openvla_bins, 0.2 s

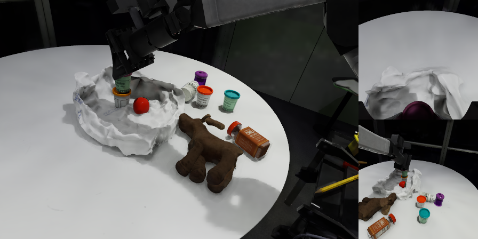R -148 -119 586, -79 18 59, 47 -44 76, 47. Camera 360, 14 -81 -56

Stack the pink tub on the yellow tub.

127 127 128 128 128 128 220
